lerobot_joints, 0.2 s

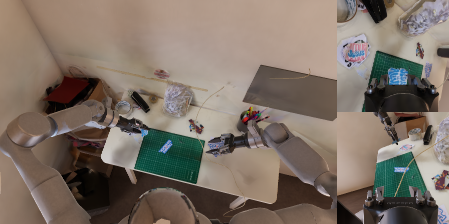R joints -5 16 -61 92 62 -10 -55, 391 -210 132, 7 83 -56, 88 -32 -36, 60. L joints -35 -55 120 -80 -156 37 18, 495 76 97, 0 -68 -73, 1 -73 68, 46. Camera -31 -2 1362, 44 -3 -90, -4 -100 1
{"right_j1.pos": -4.8, "right_j2.pos": 15.9, "right_j3.pos": -61.4, "right_j4.pos": 92.2, "right_j5.pos": 62.0, "right_j6.pos": -10.0, "right_j7.pos": -55.4, "right_grip.pos": 59, "left_j1.pos": -35.1, "left_j2.pos": -55.1, "left_j3.pos": 120.3, "left_j4.pos": -80.2, "left_j5.pos": -156.2, "left_j6.pos": 36.8, "left_j7.pos": 18.4, "left_grip.pos": 45}

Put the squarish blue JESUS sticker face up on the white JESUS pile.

{"right_j1.pos": -4.8, "right_j2.pos": 13.7, "right_j3.pos": -56.4, "right_j4.pos": 94.8, "right_j5.pos": 58.9, "right_j6.pos": -22.4, "right_j7.pos": -55.7, "right_grip.pos": 59, "left_j1.pos": -38.0, "left_j2.pos": -60.0, "left_j3.pos": 122.4, "left_j4.pos": -79.0, "left_j5.pos": -161.5, "left_j6.pos": 38.2, "left_j7.pos": 8.4, "left_grip.pos": 31}
